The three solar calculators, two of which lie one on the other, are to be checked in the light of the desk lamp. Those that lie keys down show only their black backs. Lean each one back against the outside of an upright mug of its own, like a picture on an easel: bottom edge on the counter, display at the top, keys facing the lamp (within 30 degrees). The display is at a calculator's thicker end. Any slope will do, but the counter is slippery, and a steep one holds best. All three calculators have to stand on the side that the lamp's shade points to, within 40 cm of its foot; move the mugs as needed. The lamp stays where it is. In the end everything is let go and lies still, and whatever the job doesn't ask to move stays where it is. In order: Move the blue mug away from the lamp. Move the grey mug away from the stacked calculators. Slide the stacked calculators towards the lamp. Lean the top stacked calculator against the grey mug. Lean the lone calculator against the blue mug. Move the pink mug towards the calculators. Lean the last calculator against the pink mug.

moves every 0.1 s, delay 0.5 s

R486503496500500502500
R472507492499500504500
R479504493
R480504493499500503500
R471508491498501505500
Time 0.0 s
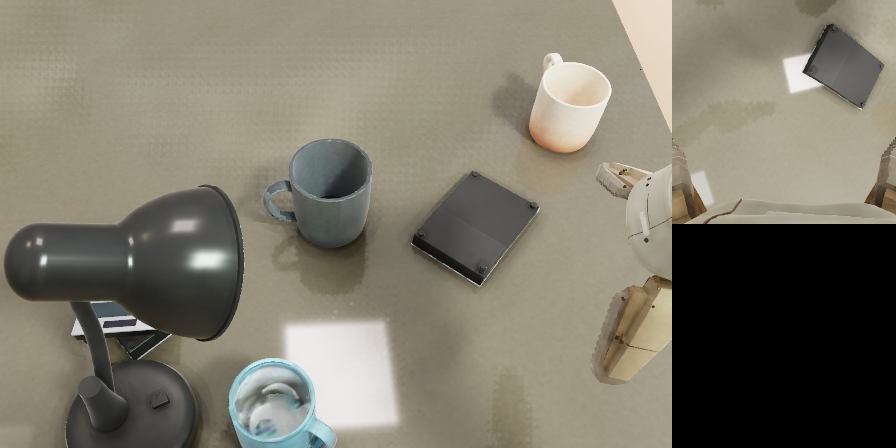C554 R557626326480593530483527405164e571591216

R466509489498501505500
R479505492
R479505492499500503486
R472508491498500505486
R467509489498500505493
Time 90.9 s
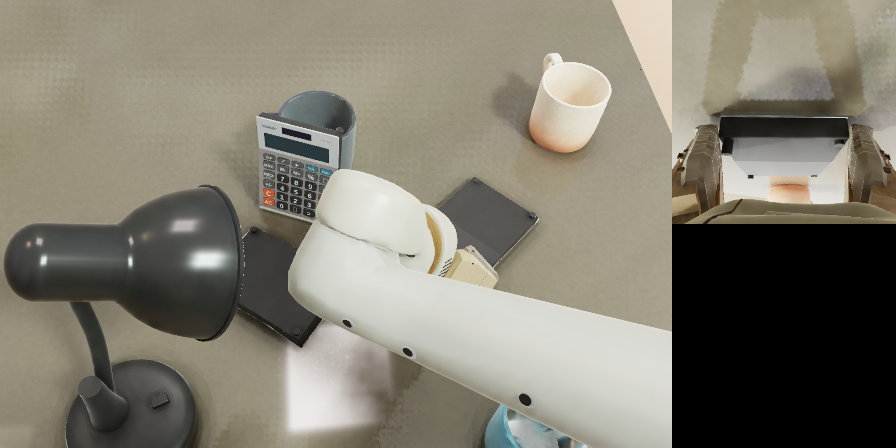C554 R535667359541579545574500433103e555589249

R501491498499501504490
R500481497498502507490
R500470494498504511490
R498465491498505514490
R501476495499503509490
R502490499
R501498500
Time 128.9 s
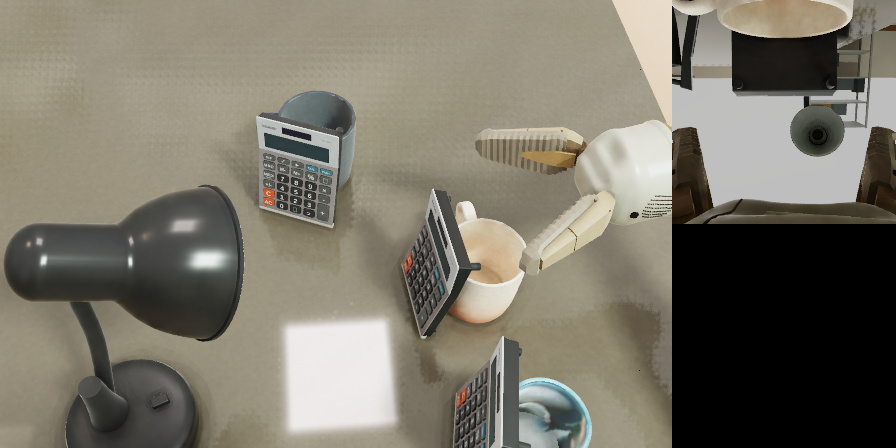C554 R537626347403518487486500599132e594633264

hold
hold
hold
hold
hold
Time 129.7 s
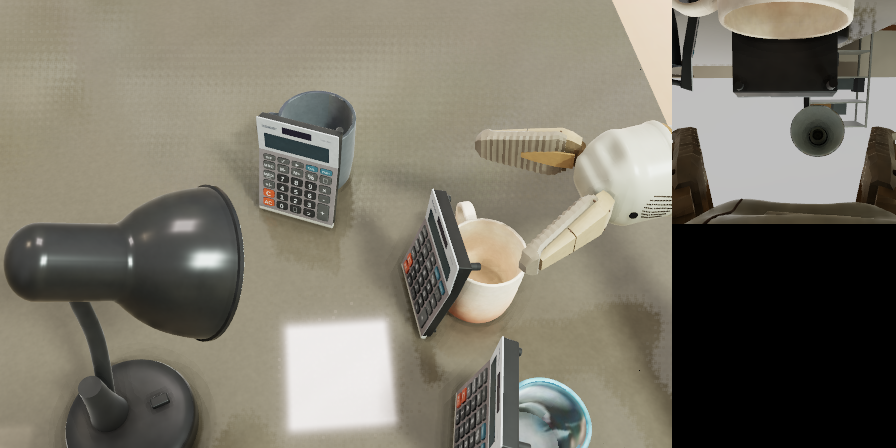C554 R537626347403518487486500599132e594633264

done
